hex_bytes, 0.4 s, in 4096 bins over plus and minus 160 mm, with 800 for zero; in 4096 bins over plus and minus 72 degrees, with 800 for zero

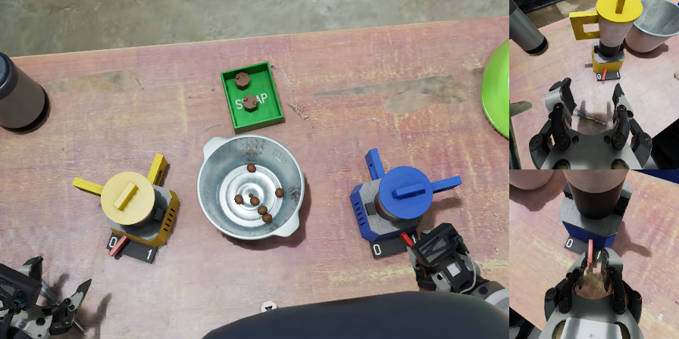R 278 1041 98, -45 64 62, 81 1 58, 25. L -294 950 44, 34 50 80, 92 0 -39, 69. Camera 1082, 0 98 22, 100 0 0

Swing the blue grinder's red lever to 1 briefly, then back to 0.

80D6DB8217837FC861CD38008008008008008006B7
